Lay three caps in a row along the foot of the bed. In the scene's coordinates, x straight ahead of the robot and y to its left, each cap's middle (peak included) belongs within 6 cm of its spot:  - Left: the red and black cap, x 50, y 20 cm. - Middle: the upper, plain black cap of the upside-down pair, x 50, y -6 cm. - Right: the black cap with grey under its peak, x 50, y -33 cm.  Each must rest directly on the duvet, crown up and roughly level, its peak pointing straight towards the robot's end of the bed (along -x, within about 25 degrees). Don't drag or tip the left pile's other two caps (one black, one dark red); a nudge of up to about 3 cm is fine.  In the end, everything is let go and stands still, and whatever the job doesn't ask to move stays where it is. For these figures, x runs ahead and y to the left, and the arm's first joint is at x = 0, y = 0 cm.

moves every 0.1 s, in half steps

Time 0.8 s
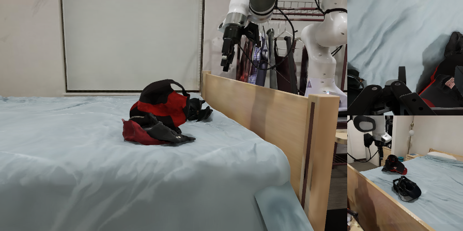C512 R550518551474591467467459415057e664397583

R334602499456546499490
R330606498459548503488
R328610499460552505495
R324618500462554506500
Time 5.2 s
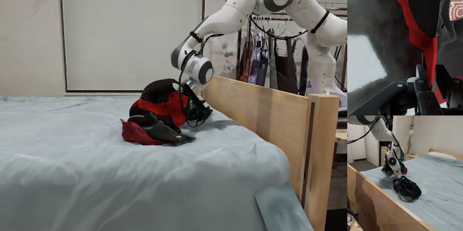C512 R483571536435561455438423485018e596446566

R507488511505502495483
R507478512505502495490
R510460514505502495490
R512444515505502495490
R517438516506500492490
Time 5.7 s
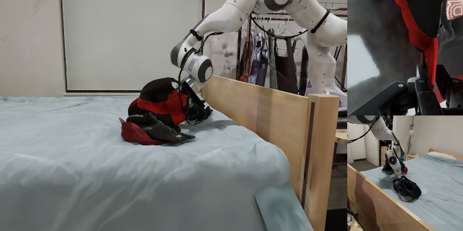C512 R482569537435561455438423485017e597445566

R523438515504500493490
R524448512502500493490
R526460512500502494490
R525470510500502494490
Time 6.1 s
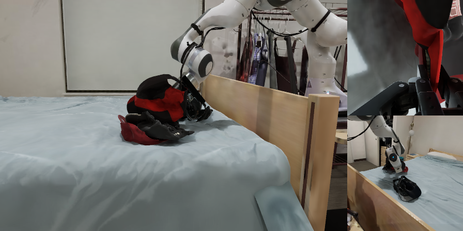C512 R482563538435562456438423484015e599441567

R523478508500502494490
R521480509500500494490
R520480507500500494490
R520480507500500494490
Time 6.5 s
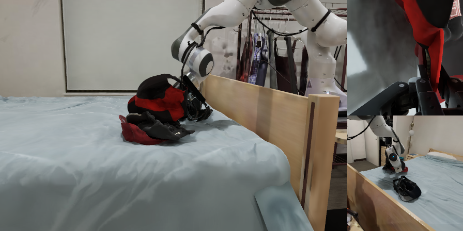C512 R483563538436563456437424483015e599440567

R519480507500502494490
R512484505
R507488502
R502496501
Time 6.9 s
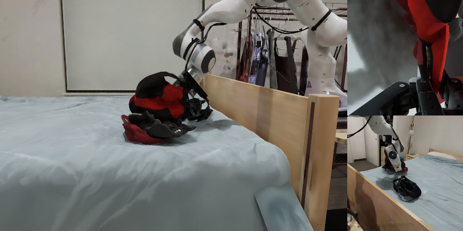C512 R485560539437564457436425484015e601437567

hold
R496506501
R496506501
R496506499
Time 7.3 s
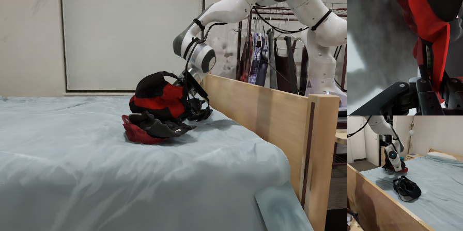C512 R486560539437564457435426484014e601437567

R496506499
R495504497
R495504497
R495504497
R495504497
R495504497
R495504497
R496504499
R496504499
R496504499
R496504499
R498504499
hold
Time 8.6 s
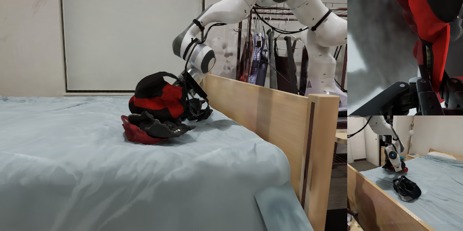C512 R485560539437564457435425484014e600437567

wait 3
R500504500
R500506500
R499514498
R497522497
R497528497
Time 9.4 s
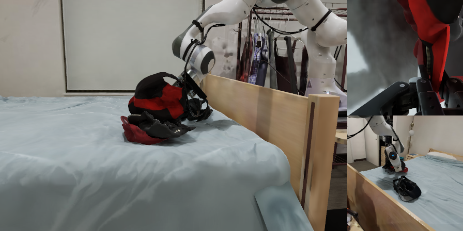C512 R485562539437564456435425484014e600438567

R497534497
R497536497
R495538497
R496536499502500501514
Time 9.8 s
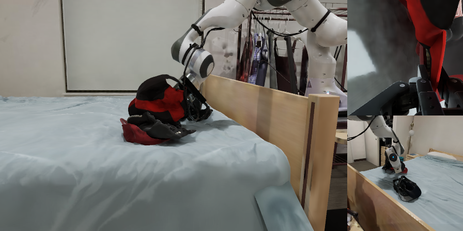C512 R484566538437564456435426484013e598441567

R498534499502500501508
R498528499503500503518
R496520499501502504509
R496512499501502504517
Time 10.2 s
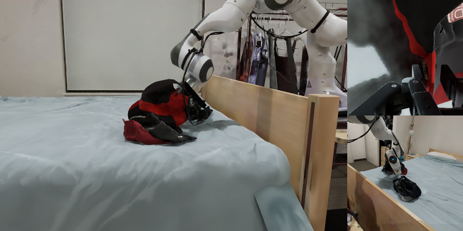C512 R485571538438565456435426483029e597445566

R499508502501502504512
R503502503501502504512
R508496506501502504506
R514488507
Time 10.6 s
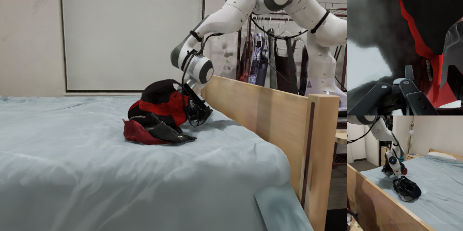C512 R485572537438564456435426483043e597445566

R522480506
R532474504
R540466502
R539464500
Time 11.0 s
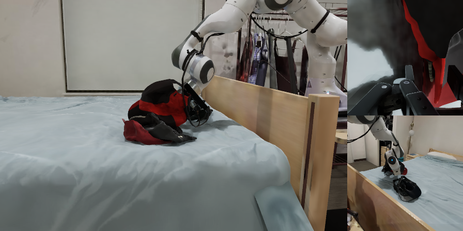C512 R486572537437564456435426483043e597444566

R536464503
R530468504
R527474507
R523478508
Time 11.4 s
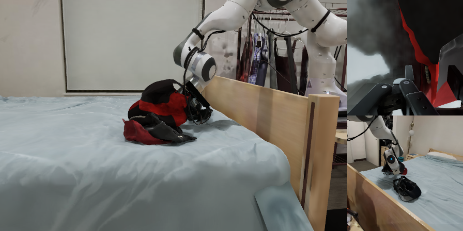C512 R488570536437564456435426483043e598442566

R521480509
R519480507
R519480507
R518482506
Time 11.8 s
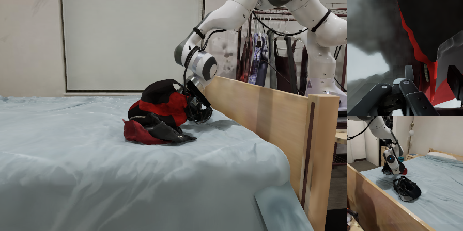C512 R489569537437564456436425483043e599441566

R516488504
R511494501
R504500501
R500504500
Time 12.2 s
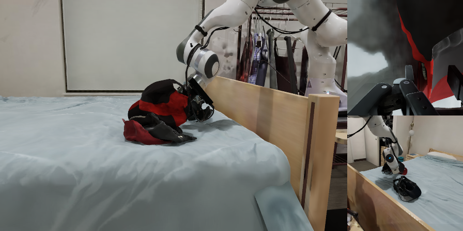C512 R491566537437564457436425483043e601438566

R498506501
R496506499
R496506499
R494504500
R494504500
R494504500
R494506500
R494504500
R494504500
R494504500
R496504499
